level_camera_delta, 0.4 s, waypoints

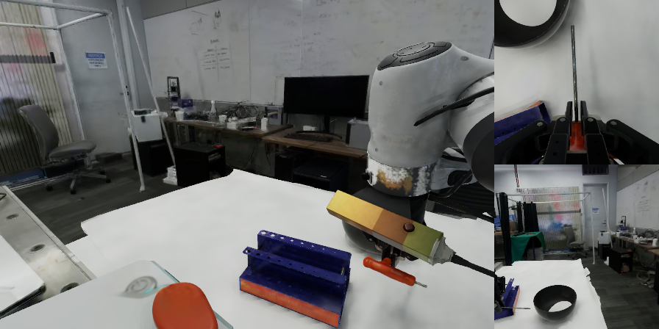R 245 316 390, 17 97 20, 66 4 -75, 12. Camera 407, -1 32 95, 100 3 0

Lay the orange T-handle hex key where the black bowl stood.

R524535497507495499488
